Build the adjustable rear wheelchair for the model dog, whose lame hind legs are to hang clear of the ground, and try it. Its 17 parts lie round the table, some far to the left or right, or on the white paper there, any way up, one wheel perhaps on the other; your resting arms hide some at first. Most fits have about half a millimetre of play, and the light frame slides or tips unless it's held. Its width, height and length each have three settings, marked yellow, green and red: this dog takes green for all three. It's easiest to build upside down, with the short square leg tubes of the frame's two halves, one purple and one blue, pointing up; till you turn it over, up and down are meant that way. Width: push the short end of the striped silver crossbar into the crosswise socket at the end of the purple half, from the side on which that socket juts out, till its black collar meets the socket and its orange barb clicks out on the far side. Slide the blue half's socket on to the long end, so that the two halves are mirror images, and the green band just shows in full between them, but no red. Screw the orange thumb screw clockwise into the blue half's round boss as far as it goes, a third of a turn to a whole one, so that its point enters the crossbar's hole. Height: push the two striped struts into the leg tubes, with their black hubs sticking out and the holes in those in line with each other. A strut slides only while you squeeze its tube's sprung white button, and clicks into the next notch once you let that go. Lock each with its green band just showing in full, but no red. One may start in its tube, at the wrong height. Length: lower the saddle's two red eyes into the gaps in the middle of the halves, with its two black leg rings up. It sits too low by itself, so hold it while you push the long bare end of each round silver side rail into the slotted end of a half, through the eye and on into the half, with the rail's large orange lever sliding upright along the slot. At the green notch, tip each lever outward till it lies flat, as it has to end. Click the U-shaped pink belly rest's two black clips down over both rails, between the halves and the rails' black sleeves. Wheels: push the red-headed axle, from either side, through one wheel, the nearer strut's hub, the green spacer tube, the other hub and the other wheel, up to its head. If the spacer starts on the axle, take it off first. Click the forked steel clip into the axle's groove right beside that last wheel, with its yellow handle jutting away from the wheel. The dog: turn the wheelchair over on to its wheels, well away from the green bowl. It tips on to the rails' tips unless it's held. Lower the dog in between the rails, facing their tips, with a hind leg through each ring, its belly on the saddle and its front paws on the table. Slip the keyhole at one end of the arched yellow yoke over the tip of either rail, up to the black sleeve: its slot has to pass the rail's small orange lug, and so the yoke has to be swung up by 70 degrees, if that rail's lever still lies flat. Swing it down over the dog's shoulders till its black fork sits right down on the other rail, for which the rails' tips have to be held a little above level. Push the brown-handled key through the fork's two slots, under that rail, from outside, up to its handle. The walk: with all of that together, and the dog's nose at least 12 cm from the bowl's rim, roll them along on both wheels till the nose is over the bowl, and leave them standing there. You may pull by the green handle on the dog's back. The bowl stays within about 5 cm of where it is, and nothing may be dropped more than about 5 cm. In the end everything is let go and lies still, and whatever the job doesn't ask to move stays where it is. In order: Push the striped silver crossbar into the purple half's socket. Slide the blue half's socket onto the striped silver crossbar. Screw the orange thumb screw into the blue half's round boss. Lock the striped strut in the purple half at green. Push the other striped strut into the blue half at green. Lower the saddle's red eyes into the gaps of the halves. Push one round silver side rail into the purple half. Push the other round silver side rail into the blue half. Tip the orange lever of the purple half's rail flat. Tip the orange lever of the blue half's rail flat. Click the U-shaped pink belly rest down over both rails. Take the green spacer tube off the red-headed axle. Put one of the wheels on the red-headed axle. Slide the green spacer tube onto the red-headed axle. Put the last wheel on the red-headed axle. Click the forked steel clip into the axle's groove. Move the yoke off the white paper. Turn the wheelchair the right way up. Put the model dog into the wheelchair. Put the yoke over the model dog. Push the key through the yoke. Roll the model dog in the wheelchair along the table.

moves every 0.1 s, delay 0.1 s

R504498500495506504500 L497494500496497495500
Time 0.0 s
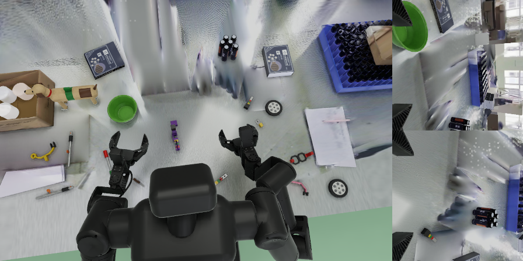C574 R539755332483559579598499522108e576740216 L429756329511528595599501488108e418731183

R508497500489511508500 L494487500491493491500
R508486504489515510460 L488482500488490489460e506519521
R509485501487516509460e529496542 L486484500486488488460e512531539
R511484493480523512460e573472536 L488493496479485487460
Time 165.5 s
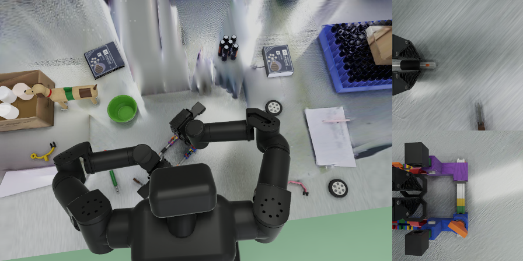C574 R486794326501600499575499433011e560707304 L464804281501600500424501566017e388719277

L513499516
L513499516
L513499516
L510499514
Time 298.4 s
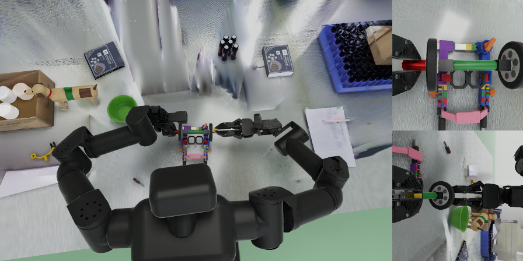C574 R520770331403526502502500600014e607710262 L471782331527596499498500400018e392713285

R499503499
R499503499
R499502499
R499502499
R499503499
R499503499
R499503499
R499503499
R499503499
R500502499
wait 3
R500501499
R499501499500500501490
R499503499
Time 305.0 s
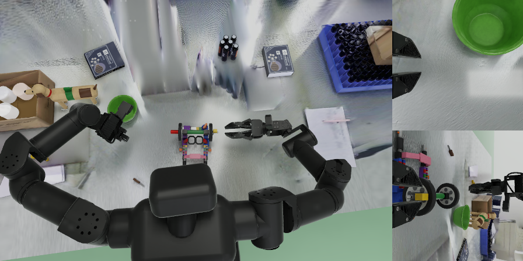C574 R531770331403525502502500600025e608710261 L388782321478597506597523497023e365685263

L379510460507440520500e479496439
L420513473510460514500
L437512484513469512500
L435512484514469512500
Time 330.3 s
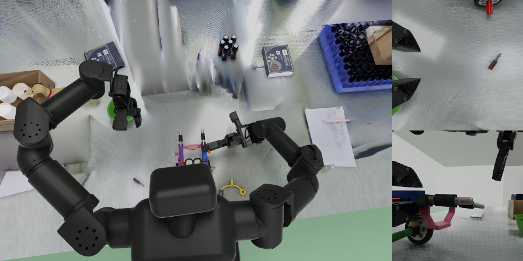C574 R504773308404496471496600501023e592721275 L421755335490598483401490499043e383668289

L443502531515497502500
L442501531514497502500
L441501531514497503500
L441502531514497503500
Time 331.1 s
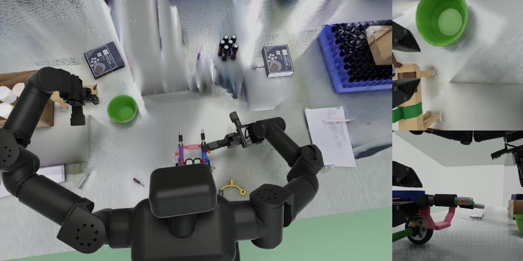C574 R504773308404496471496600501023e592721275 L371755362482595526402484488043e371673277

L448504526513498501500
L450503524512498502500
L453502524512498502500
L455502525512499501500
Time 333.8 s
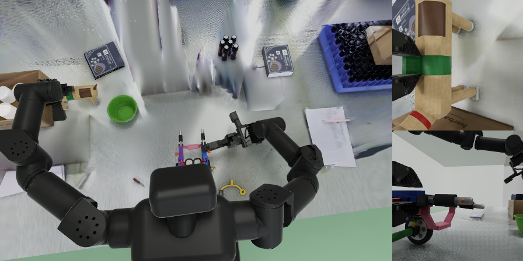C574 R504773308404496471496600501023e592721275 L342769383480585548402487483028e375683281

L501500500500500500474
L500501500500500500473
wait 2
L501490499
L501480499
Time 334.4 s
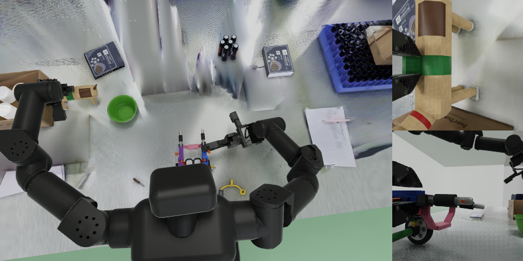C574 R504773308404496471496600501023e592721275 L342769382480586548402487483028e374682281

L501468500
L502461500
L501473501
L501487503
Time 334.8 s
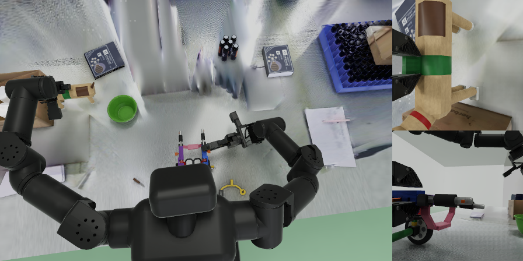C574 R504773308404496471496600501023e592721275 L343758381480585548402487483028e372678279

L501497502
L500497502
L500497502
L500497502
L500497502
L500497501
L501497502
L501497502
L500497501
L500497501
L500497502
L506476500503507498490
L512456498505513496490
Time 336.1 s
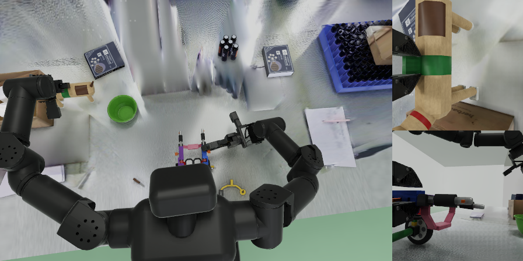C574 R504773308404496471496600501023e592721275 L344756381483585549402488487028e371676276

L515445497506515495490
L519446497506516495490
L529450493506517497490
L537453488505517500490
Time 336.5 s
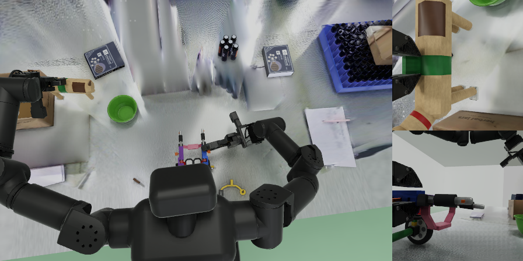C574 R504773308404496471496600501023e592721275 L352736378501582557401494509028e365670266

L549457483504516502490
L555459482504515503490
L559465480503515504490
L560469478503513505490
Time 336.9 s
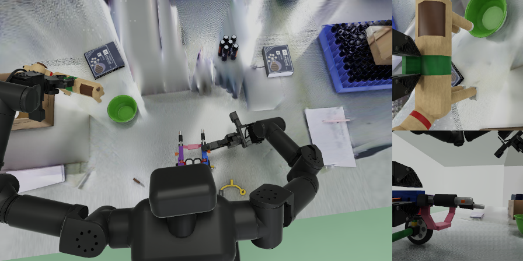C574 R504773308404496471496600501023e592721275 L377722368511581558406489532028e362667257

L562472477503512505490
L562475476503512505490
L562479476503512505490e501499502
L562481475502512505490e503498508
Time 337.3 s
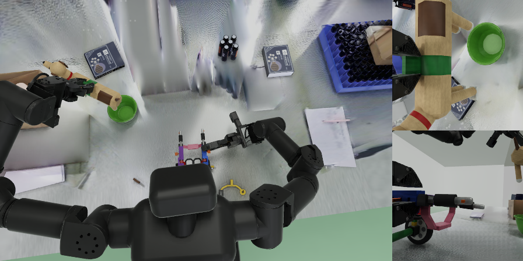C574 R504773308404496471496600501023e592721275 L399714359514580558412483545028e361666256

L565486475502512505490
L564488475502511505490
L564489474501511505490
L564490475502511506490
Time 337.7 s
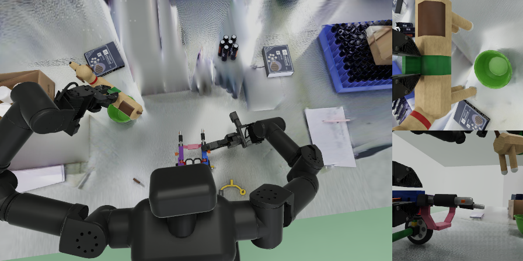C574 R504773308404496471496600501023e592721275 L426710348518581556422477558028e364663262

L564493475502512506490
L564495474501513505490
L564498475501513505490
L564500474501513505490
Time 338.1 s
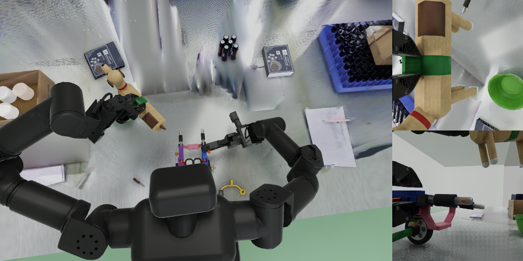C574 R504773308404496471496600501023e592721275 L453709337522582554435471570028e373656274

L563506474499514504490e534489538
L562509475499515504490e538494539
L558517476496517502490
L552522478494518501490
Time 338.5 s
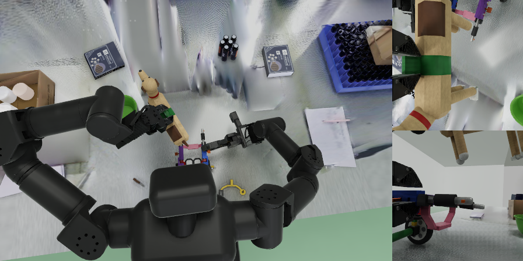C574 R504773308404496471496600501023e592721275 L478713326529584546453471583028e386654287

L538527484492517498490
L528529487491517496490
L518531491489516495490
L514532491488516495490
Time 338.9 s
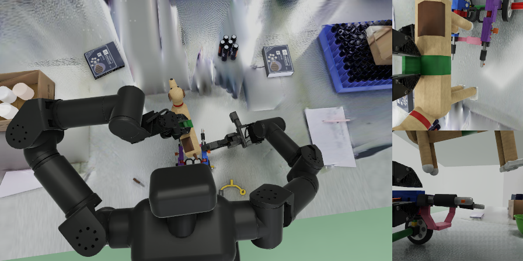C574 R504773308404496471496600501023e592721275 L491727320543588523478486597028e393666296

L512533494487516495490
L512533493487517494490
L507519496493509496490
L502506496498502499490e498502499
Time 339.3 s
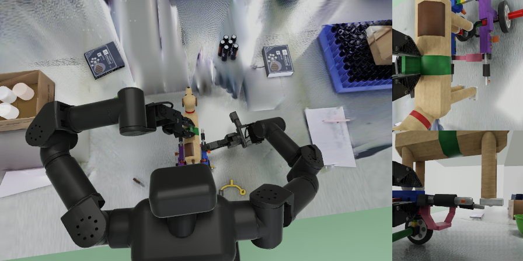C574 R504773308404496471496600501023e592721275 L494738318550587503495500600028e393678297

L501498500e499494500
L499498502
L500498502
L501498501
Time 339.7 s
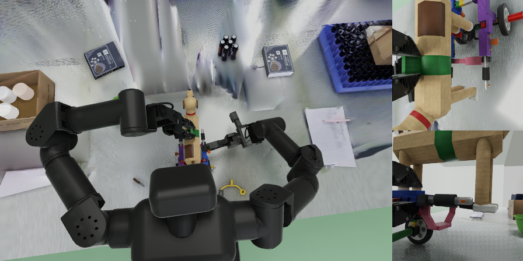C574 R504773308404496471496600501023e592721275 L495738318550587503495500600028e392679297

L501498501
L500498501
L500498501
L501498501
L501498502
L500498502
L500497501
L501497501
L501498502
L500498502
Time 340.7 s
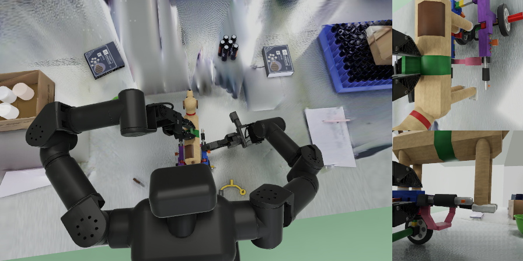C574 R504773308404496471496600501023e592721275 L495738318550587503495500600028e392679297

L500498502
L501498501
L501498501
L500504501
L500510502
L500515500499499499490
L500515499
L499515500e496503497
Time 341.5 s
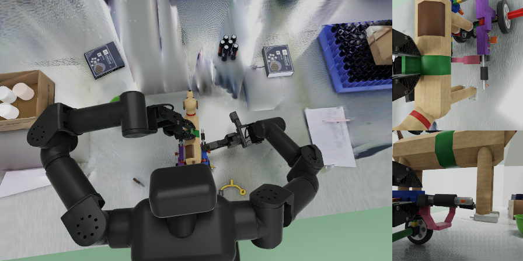C574 R504773308404496471496600501023e592721275 L495743319551586503494500600028e392681296

L499514500e496502497
L499508500
hold
hold
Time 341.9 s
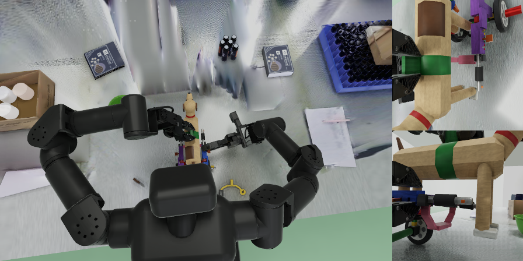C574 R504773308404496471496600501023e592721275 L494747318550586503494500600028e391683296

L501502500
L501505500
L500507500
L500507500
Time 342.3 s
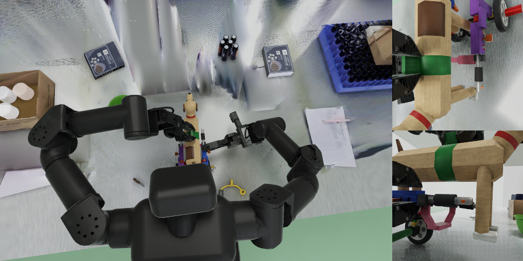C574 R504773308404496471496600501023e592721275 L495748318551586503494500600028e391683296

L499507500
L499507499
L500506499
L500506500
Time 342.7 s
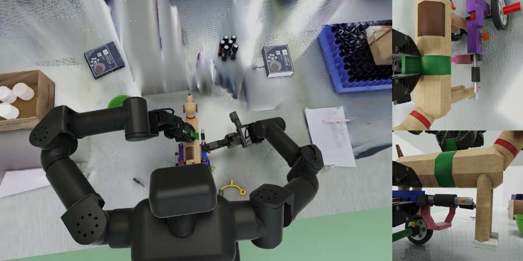C574 R504773308404496471496600501023e592721275 L494751318551586503494500600028e391685295

L500504500
hold
hold
hold
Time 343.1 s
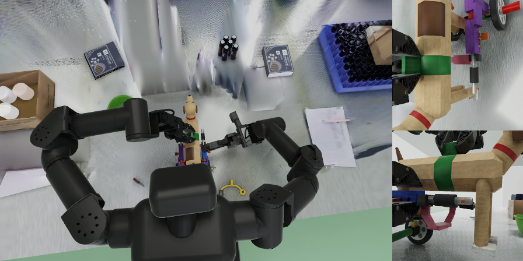C574 R504773308404496471496600501023e592721275 L494752318551586503494500600028e391686295

hold
L500507501
L500515500
L499519498
L499518499
L499512499
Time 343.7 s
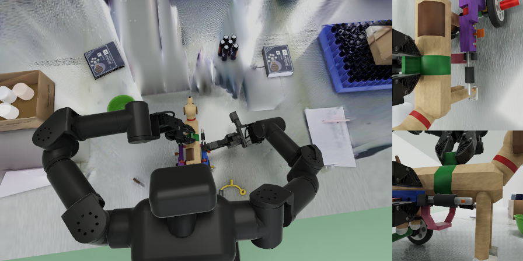C574 R504773308404496471496600501023e592721275 L495759319551586503494500600028e390688295

L499510499
L500509500
L500510500
L500509500
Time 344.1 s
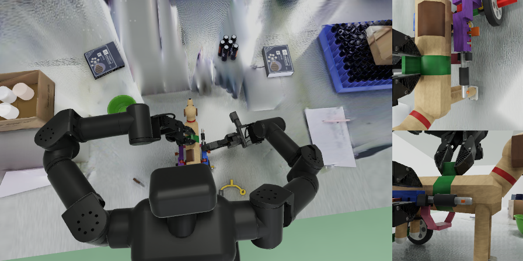C574 R504773308404496471496600501023e592721275 L495762318551586503494500600028e390690294

L499507500
L500506499
L500507500
L500507501
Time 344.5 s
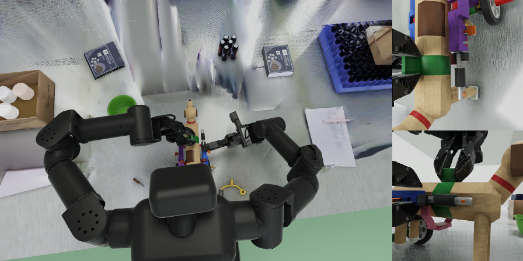C574 R504773308404496471496600501023e592721275 L494765318551586503494500600028e390692294

L499504501
hold
hold
hold
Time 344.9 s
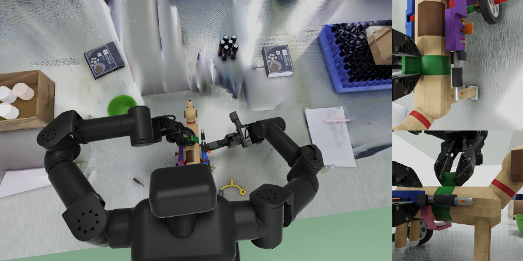C574 R504773308404496471496600501023e592721275 L494766318551586503494500600028e390692294

L500500500500500499514
L500500500500500499512
L500501499500500500510
hold
hold
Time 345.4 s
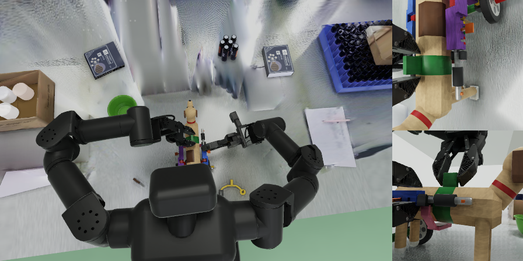C574 R504773308404496471496600501023e592721275 L494766319552586503494500600038e389692293

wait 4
L495490501
L490480501
R500500499501500500490 L486467504
R501499498502500500490 L484462503
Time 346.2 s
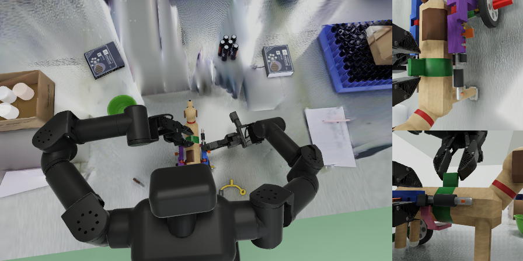C574 R504773308405496470496600502023e593721275 L491760317551586502494501600039e387690291

R501499498 L488478502504493496500
L492496500505485493500
L493508493503483491500
L494508495504482490500
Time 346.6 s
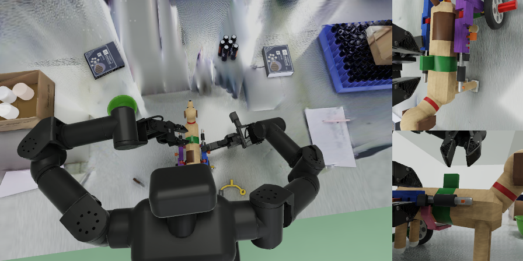C574 R504773308405497470496600503023e593721274 L487755318557581517477496597039e378690283

L492511493500479488500
L491513492497477486500
L486517491490473484500
L485520488484471481500
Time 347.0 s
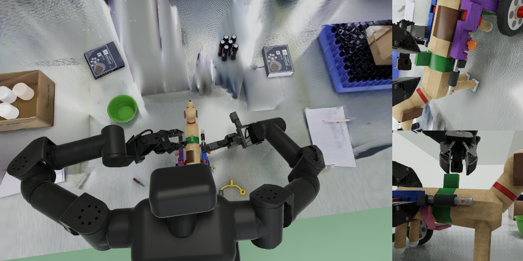C574 R504773308405497470496600503023e593721274 L484759317563569535445507583039e369696267

L483522489479472480500
L483522487476474479500
L482522492475476478500e490501464
L482522492474478476500e493500470
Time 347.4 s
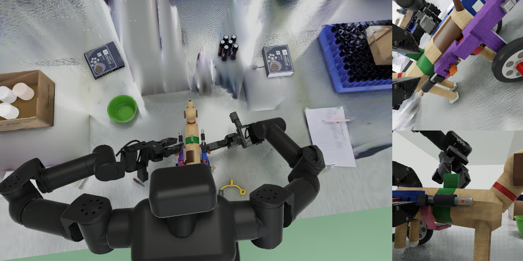C574 R504772308405497471496600503023e593721274 L478766312571558539430557543039e363698251

L482520495475484475500
L483520495475489475500
L485516499480496478500
L490512499486502480500
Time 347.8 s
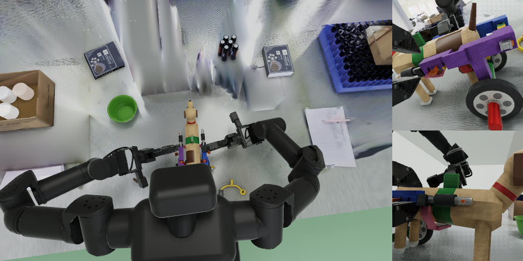C574 R504772308404497471496600503023e593721274 L474771309584543532450586514039e362700246

L493508502489504482500
L494507502491506483500
L495505502492507484500
L495506502492507485500
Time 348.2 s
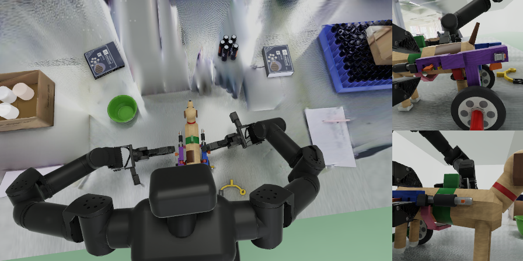C574 R504772308404497471496600503023e593721274 L472773308596522518477597503039e366706252

L496503501493508483500
L496501498493509482500
L497502500496505490500
L498503504
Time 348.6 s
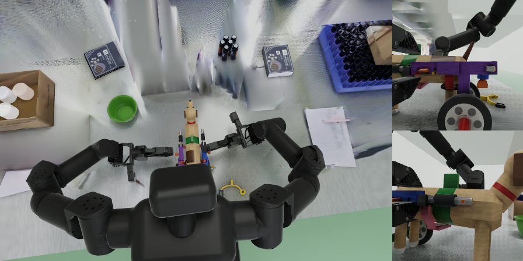C574 R504772308404497471496600503023e593721274 L472774306600501506499600495039e372714259

L498500503
L499499502
L499499502
L499499502
L499499502
L499499502
hold
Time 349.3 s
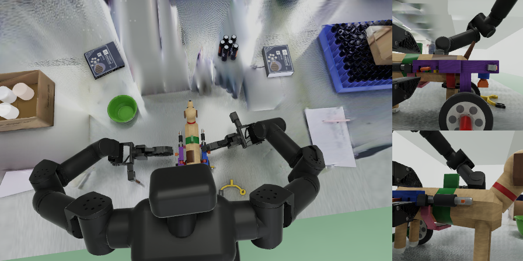C574 R504772308404497471496600503023e593721274 L471774307600502506499600496039e373714260

hold
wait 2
L513502500
L527503500500501499500
L531500498
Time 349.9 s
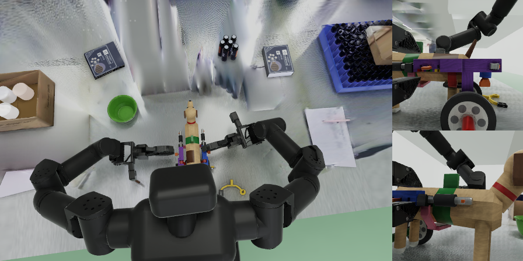C574 R504772308404497471496600503023e593721274 L476774308600501505499600496039e375716261

L526501499
L516501499
L509500499
L503500499500499500462
